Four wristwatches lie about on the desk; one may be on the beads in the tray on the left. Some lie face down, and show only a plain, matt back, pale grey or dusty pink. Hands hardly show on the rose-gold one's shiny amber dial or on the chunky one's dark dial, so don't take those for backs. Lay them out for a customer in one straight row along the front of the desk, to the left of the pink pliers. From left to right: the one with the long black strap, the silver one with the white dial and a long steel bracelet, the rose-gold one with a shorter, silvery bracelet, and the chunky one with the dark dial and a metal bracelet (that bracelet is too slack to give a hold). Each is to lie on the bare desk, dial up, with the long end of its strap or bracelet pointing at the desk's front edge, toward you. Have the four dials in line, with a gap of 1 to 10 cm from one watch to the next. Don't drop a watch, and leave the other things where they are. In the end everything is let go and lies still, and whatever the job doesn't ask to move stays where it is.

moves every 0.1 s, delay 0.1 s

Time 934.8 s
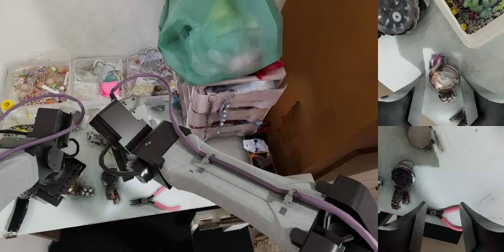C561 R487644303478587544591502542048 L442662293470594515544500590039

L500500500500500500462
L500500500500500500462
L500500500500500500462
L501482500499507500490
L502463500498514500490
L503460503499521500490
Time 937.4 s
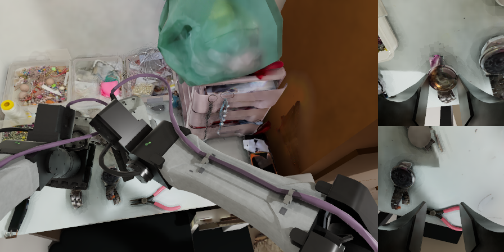C561 R488644303478587544591502542048 L450660295499595530599504491039

L509502507503506495490
L509503507503505495490
L509505506503504495490
L509504506503504495490
L509501507503504495490
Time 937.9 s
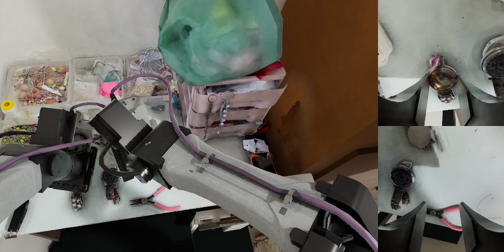C561 R488644303478587544591502542048 L450662295500595530599504489039

L509500507503504495490
L509500505502504495490
L509500505502504495490
L509500505502504495490
L509500505502504495490
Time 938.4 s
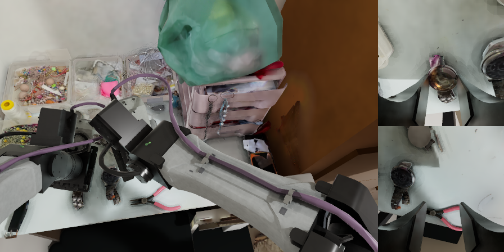C561 R488644303478587544591502542048 L450662295500595531599504488039

L508500504501503496490
L505500502501502497490
L504500501
L503499501
L501499500
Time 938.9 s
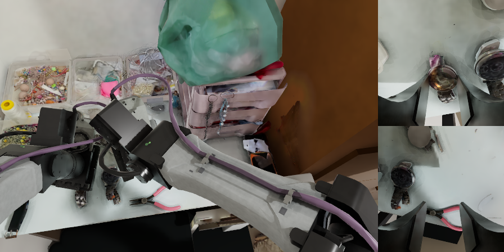C561 R488644303478587544591502542048 L452662296505595532599500485039

hold
hold
L500499500500500500519
L500500499500500500519
L500500500500500500517
hold
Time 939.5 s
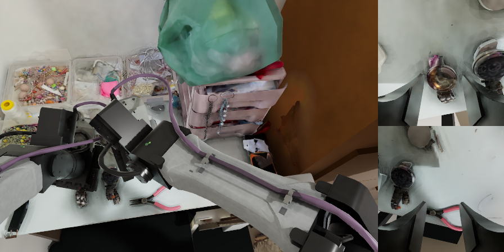C561 R488644303478587544591502542048 L452662296505595532599499485057

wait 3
L501486494497498498500
L504472488493497496500
L506464485492496494500
L505460489491492490508
L503462491490488487508
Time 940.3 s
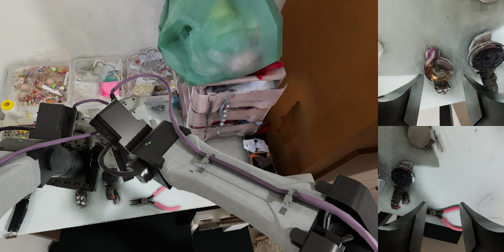C561 R488644303478587544591502542048 L454657295509596527599495486059

L500468489488484485506
L500472486486483483500
R490501504501491500500 L501477482484483482500
R481502508501483500500 L502480481483484482500
R469503515501475501500 L502484480482484481500
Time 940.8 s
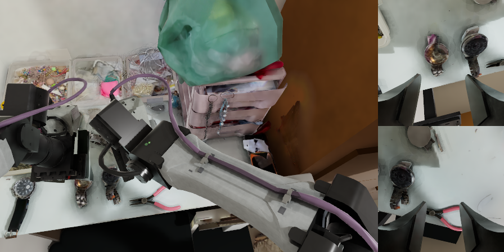C561 R488645303479588543590500544048 L452648294520596521598479504065

R458499522501471504500 L503485480482484481500
R450495527502468506500 L502486480483484481500
R448495527503467507500 L501486481484484482500
R450496525502468507500 L500487482484484482500
R452497523502469507500 L499488484485484482500
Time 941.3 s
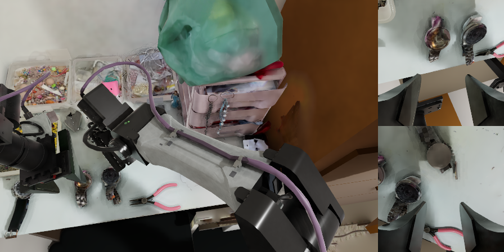C561 R475650312469589532570498571048 L449647289536593510588462529065

R455496522502472507500 L499488486486485483500
R461495519502476506500 L501488487487486485500
R468495514501480505500 L502487489489489487500
R477495507500485504500 L504487492491492489500
R481496505499488504500 L505487493492494492500
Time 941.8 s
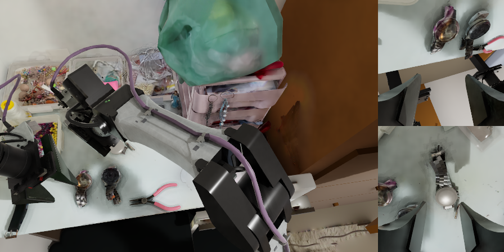C561 R463651321459587526551499586048 L446647287547588507577455545065

R483496504499489504500 L505487494494496494500
R483496506499490504500 L505488494494497495500
R484496505499491504500 L505488495495497495500
R484496504499492504500 L504488495495497495500
R485495503499492504500 L504490494495497496500
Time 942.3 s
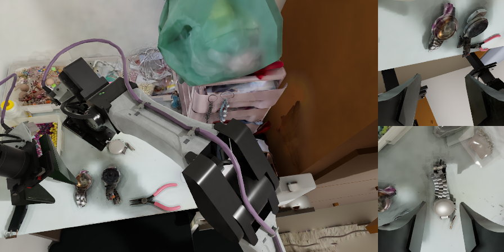C561 R459652323457587523544499590048 L447646287549587507575454547065

R485495503499492504500 L503494493495498497500
R486495503499492504500 L503497494496499498500
R488496501499494504500 L502498496
R490496499498495504500
R491496498498496504500
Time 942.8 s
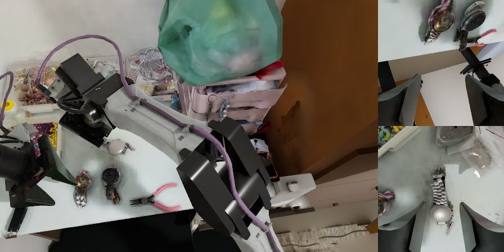C561 R457652325455587521540499591048 L448644285552585504573454551065

R491495499498496504500
R491495499499496504500
R491495499499496504500
R493496499499497503500
R495497500500498502500
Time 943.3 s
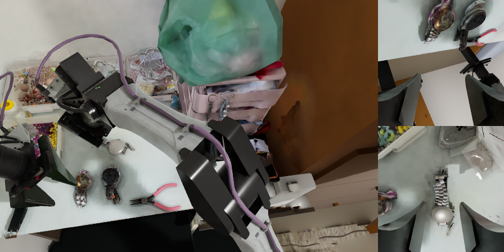C561 R456651324453586519538500592048 L448644285552585503573454551065

R497499500
hold
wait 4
R499508502
R498515502501500501500
R498517503
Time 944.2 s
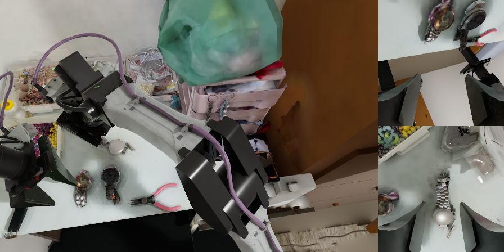C561 R455652324452586518537501593048 L448644285552585503573454551065

R498519502
R500520501
R501520500
R501519500
R500515500
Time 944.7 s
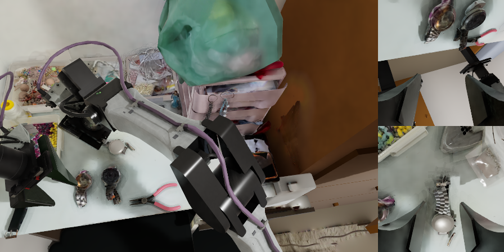C561 R455656325452586518537501593048 L448644285552585503573454551065

R500514500
R501515500
R502517499499500500500
R502516499
R502513499
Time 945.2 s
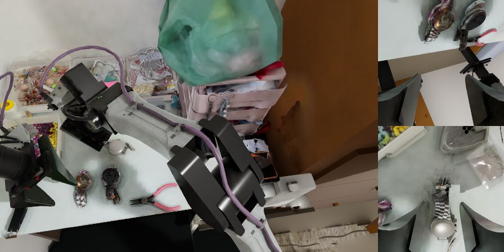C561 R455660325452586518537501593048 L448644285552585503573454551065

R502510499
R502507500
R502507499
R502506499
R501503500
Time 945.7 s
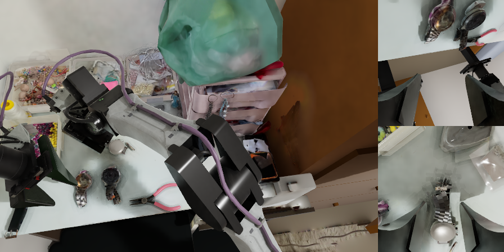C561 R455662324452586517537502593048 L448644285552585504573454551065

hold
hold
hold
hold
hold
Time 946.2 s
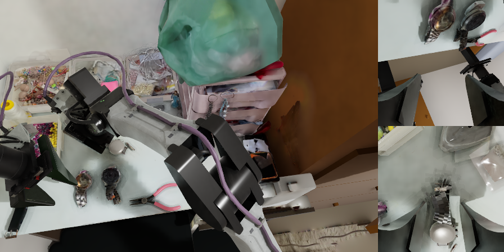C561 R455662325451585518537502593048 L448644285552585504573454551065

R500499499500500500460
R500499499500500500460
R500499499500500500468
R500498500500500500484
R500498500500500500484
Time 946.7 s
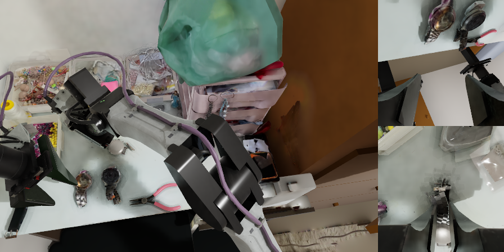C561 R455663324451586518537502593017 L448644285552585504573454551065

R500498500500500500484
R496484501502499502490
R492469503503498504490
R489455504504498507490
R488452504504498507490
R491440501507496513490
R496430497510494517490
R498432496510494518490
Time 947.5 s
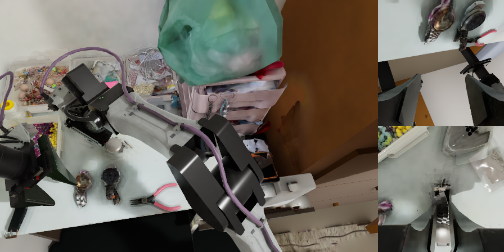C561 R455657323447583517534503594017 L448644285552585504573454551065

R501431495513493522490
R503436493514492525490
R502452493511494520490
R500447494512493523490
R499441493515492526490
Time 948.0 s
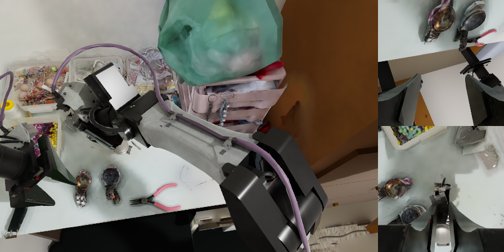C561 R460643318432571519528502596017 L448644285552585504573454551065

R501449493512493521490
R501443493514492524490 L509494503495496494500
R501440492516491527490 L518489505490491489500
R510443483516490529490 L526484509485488484500
R511439482517490530490 L534482509480486479500
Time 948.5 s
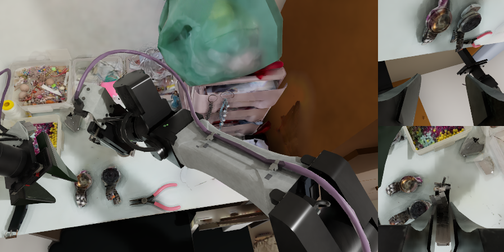C561 R467636311418554518521500598017 L448642288554584506568452556065

R509433483519489533490 L539481509477486476500
R509431483520489533490 L541479509477485475500
R511434481519489533490 L539478509477485476500
R513436480518490532490 L537478509478486476500
R515441479516490529490 L536478510478486477500
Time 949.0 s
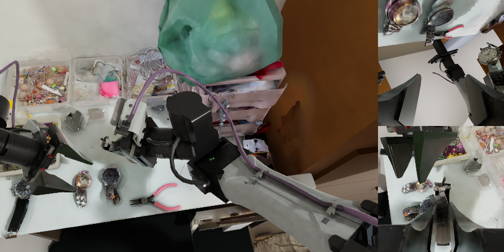C561 R475624303404524515513492599017 L459638294571570501547452574065

R517446479515491527490 L535478511477486476500
R516448481515492525490 L535479511477487477500
R515451482514493523490 L533480512478487478500
R509456487512494518490 L525484508482490482500
R504460491511496514490 L523485507483491484500
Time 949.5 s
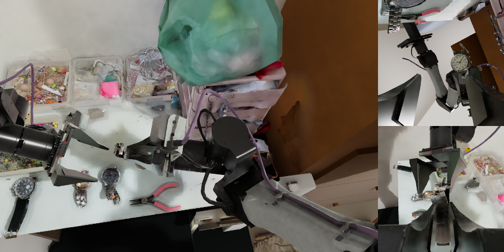C561 R482617297400501510509487599016 L469633298583555500528458587065

R500466494509497510490 L521488506484492485500
R500473496507498508490 L521490505485493485500
R501478497506499506490 L517493504487495488500
R501480498505500505490 L515496503488496489500
R501484499504501504490 L514498502489496489500
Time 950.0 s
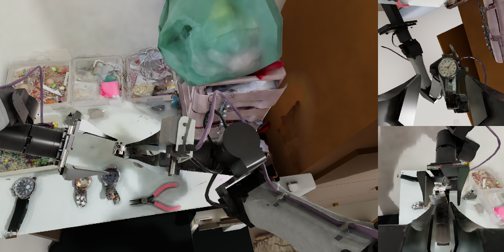C561 R482612296400495506507482598016 L473629300588547501518464592065

R501489500503501503490 L515498502489496489500
R500495501 L515498502489496489500
L516499501489496489500
L514500500490496490500
R500502501 L511501500491497492500
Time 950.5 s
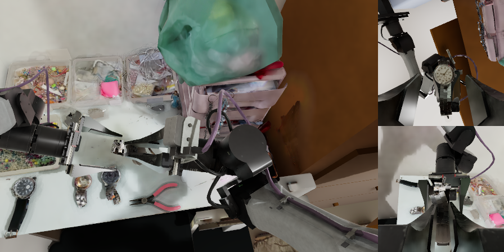C561 R482608295401491506508479597016 L477628301591541501513470595065

R500502501 L508501500493498493500
L506501499494499494500
R500502501 L506501499495499494500
R500502501 L506502498495499494500
L505502498495499495500
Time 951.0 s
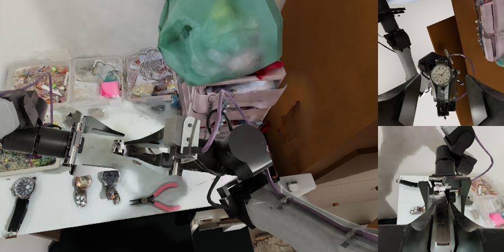C561 R482608295401491506508479597016 L478627301592538501510472595065

R500502501 L504503498496500497500
L502501500
hold
hold
hold
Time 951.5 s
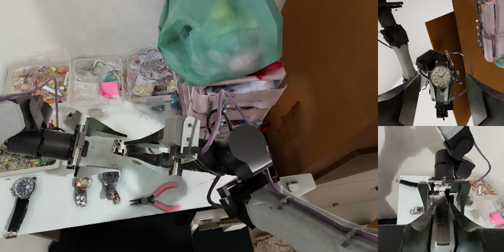C561 R482608295401491506508479597016 L479628301594535500509475596065

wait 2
L508496499
L514493498500501501500
L516492498
L514489498503501501500
L511486499506500501500
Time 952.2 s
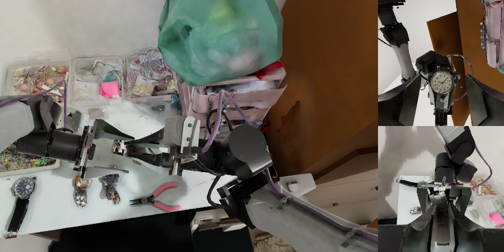C561 R483608295401491506508479597016 L484629300593536496512480597065

L509484499507499500500
L509485498507499500500
L506487500506499500500
L505488500506500500500
L506487499506500500500
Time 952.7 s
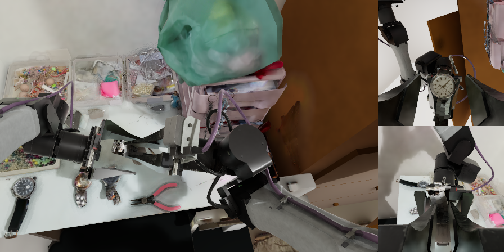C561 R483608295401491506508479597016 L487627299593536496512480597065

L507486498507500500500
L506486498507500500500
L503487499507500500500
L501489501507499500500
L500490501507499500500
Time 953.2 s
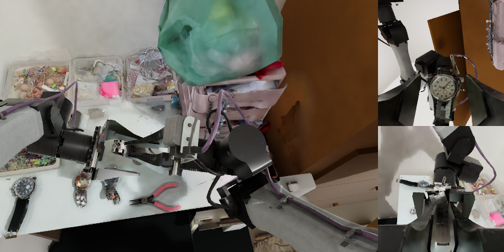C561 R482608295401491506508479597016 L489626298593536496512480597065

L500490500507499500500
L500489500507500500500
L500490500506500500500
L500494501504500500500
L500498501
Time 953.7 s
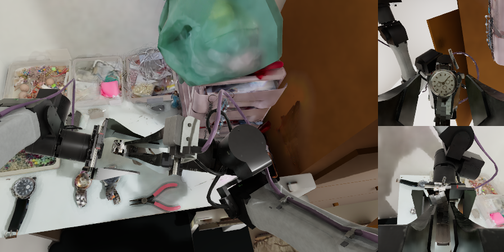C561 R483608295401491506508479597016 L489624298593536498512475596065

hold
hold
hold
hold
L500500500500500500460
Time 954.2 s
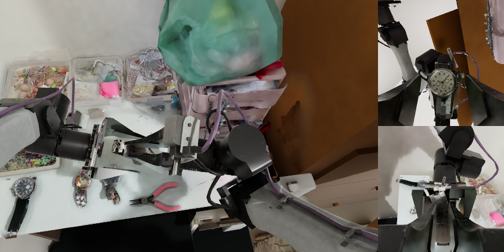C561 R483608295401491506508479597016 L489624299593536498512474596065

L500500500500500500460
L500500500500500500460
L500500500500500500464
L500500500500500500464
L500500500500500500464
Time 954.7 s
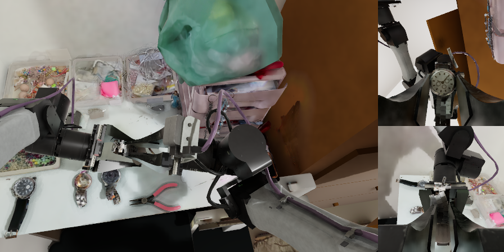C561 R483608295401491506508479597016 L489624299593536498512474596038

R500500499500500500527
R500500499500500500527
R500500499500500500523
hold
hold
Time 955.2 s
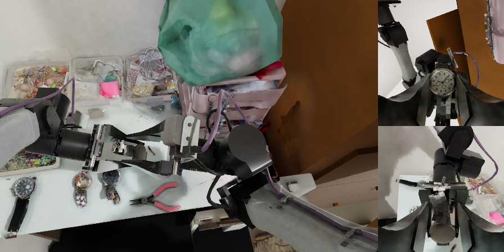C561 R483608296401491506508479597042 L489624299593536498512474596038

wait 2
R507498495499498499500 L488509497502503504490
R514495490498496499500 L475517495504505509490
R513495490499496499500 L477517494502505509490
R518491489501496500500 L472520498504505513490
R523491489501497500500 L471522499506507517490
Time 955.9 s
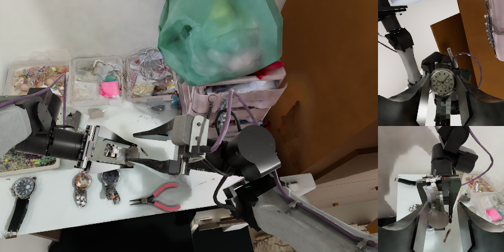C561 R486606295401491508510478597042 L483626298591542499516467593038

R527501492499498499540 L470521500508508521490
R526509492498497499540 L468521500510508523490
R515511492497496499530 L469522497510509524490
R506505491499495499507 L470520496510509525490
R500498492501495500500 L469515497513509526490
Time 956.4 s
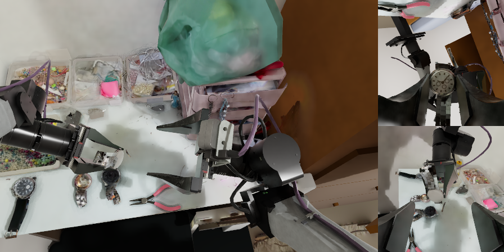C561 R495609295401492510512480597086 L475632299579562500532459585038

R499497494501495500500 L468511499515509526490
R499497494501496500500 L466509501518509526490
R499497495501496500500 L465511504518509527490
R499497496501497501500 L464514505519509527490
R500497498 L464516505518508527490
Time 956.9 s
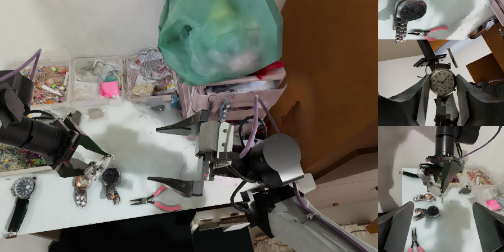C561 R495608294401492507509480598086 L467634298560580508551454573038

R500498499 L464517504518508527490
L463518504517508528490
L462517506518508528490
L462516507519508529490
R500501502 L463515508519507529490
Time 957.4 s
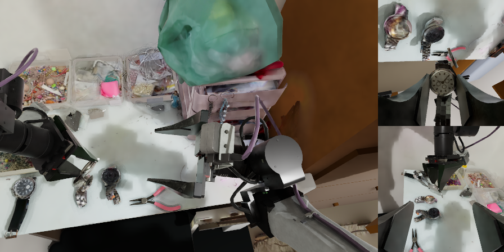C561 R495608293401491506507479598086 L458638297539590520569457558038

L463514510520507529490
L462512513520507529490
L463511515520508530490
L463510516521508530490
L463508517522507530490
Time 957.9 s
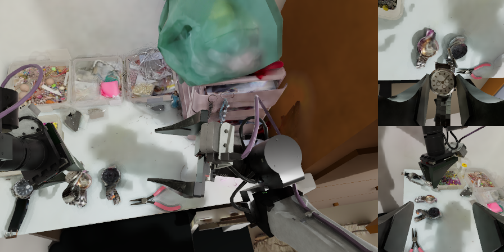C561 R495608293401491506507480598086 L450643295518592536584467543038

L463506518523507531490
L463503521524506531490
L464501524525506531490
L465498526526506530490
L467504520523504527490
